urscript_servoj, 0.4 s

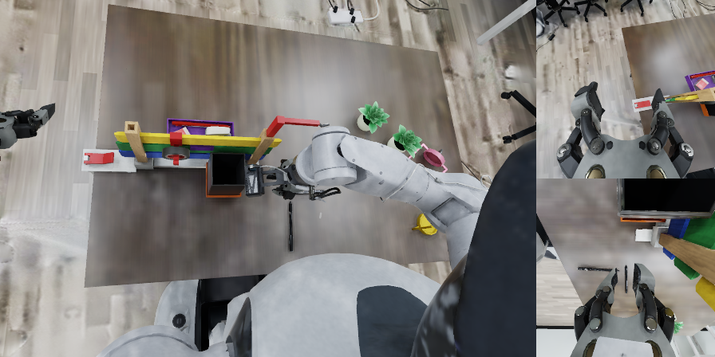R joints 157 61 -167 -110 -27 -14 87, 312 -21 131, 0 18 -98, 100 2 1, 27. L joints 148 -20 -146 -108 11 -10 -24, 435 489 269, 81 -16 -56, -19 -98 0, 86. Camera 141 208 875, 24 -26 -94, -6 -96 26
servoj([2.7339, 1.0568, -2.9158, -1.9178, -0.4687, -0.2449, 1.5255]) # right
rq_move(198) # right
servoj([2.5876, -0.3430, -2.5399, -1.8849, 0.2004, -0.1735, -0.4120]) # left
rq_move(74) # left

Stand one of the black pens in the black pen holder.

servoj([2.7322, 0.9911, -3.0019, -1.8920, -0.5194, -0.2782, 1.5270]) # right
rq_move(196) # right
